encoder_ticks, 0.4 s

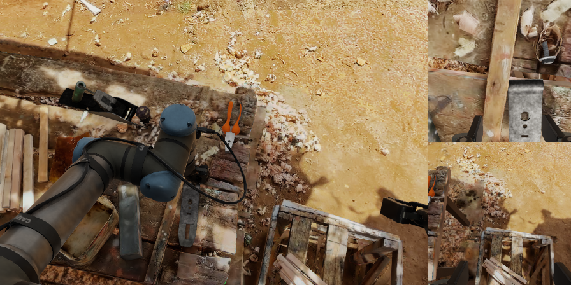R joints -72 -54 -110 -79 84 15, 368 -323 425, 48 2 -88, 1 -100 -2, 88. L joints -91 -98 -118 -60 92 -8, 447 138 72, -8 2 -100, 12 -99 -3, 63. Camera 112 -22 1073, 43 9 -90, 20 -98 0
1224,1436,796,1146,3005,2224,88,1014,930,702,1370,3093,1956,63

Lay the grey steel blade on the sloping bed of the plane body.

1224,1436,796,1146,3005,2224,88,966,1033,533,1486,3078,1897,62
